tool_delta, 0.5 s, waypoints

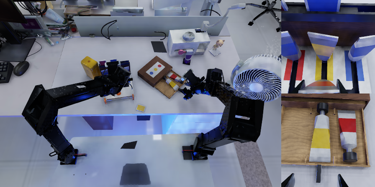R 243 770 460, -50 72 48, 69 0 73, 49. L -125 733 487, -11 70 71, 99 -1 17, 35. Camera 832, 1 88 48, 100 -1 0

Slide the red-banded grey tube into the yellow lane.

R501499500500500499501 L513501513501501500489
